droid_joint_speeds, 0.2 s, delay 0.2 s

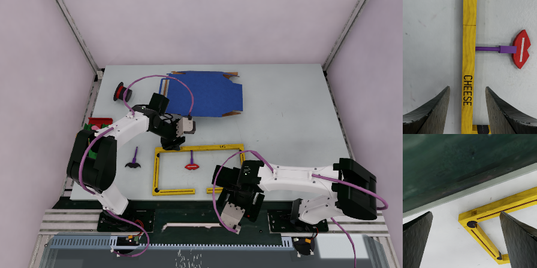R joints 72 80 49 -59 -10 -82, 69 -108 55, -17 5 -98, 44 90 -3, 83. L joints -20 96 61 -38 34 62, 292 126 61, 3 -61 -79, -100 -5 1, 44. Camera -163 11 941, 49 3 -87, 0 -100 -3

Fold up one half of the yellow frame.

[-0.01, -0.02, -0.01, 0.00, 0.00, -0.01, 0.00, 0.00, 0.00, 0.00, 0.00, 0.00, 0.00, 0.45]
